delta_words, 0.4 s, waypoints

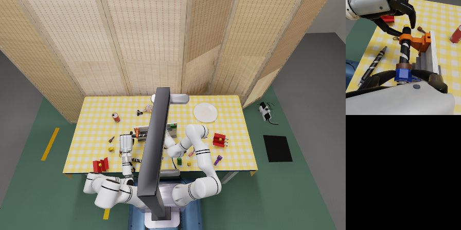R -150 1150 574, -71 69 -12, -22 -5 98, 26, tips -7 75 133, -5 125 139, -14 89 85, -32 88 81, -51 93 79. L -270 1170 557, 27 63 73, -9 -74 67, 30, tips 13 69 134, 16 122 140, 20 86 84, 37 87 77, 56 94 73. Camera 1365, 1 85 53, 100 -1 0

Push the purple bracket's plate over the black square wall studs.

R right 34 up 28 away 5 tipaway 0 open 8t500500500i500500500m500500500 L left 11 up 23 near 28 tipnear 2 cw 1 tipleft 1 open 7t500501500i500500500m500500500
